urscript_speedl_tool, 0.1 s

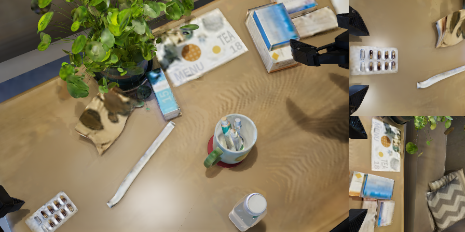R 267 660 454, -39 64 66, 86 0 51, 108. L -285 840 112, 37 87 33, 67 0 -74, 85. Camera 882, 0 92 38, 100 0 0

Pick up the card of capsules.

speedl(in_tool([0.000, 0.000, 0.000, 0.00, 0.00, 0.00]), a=5) # right
rq_move(2) # right
speedl(in_tool([-0.003, -0.012, 0.076, 0.12, 0.03, -0.03]), a=5) # left
rq_move(71) # left
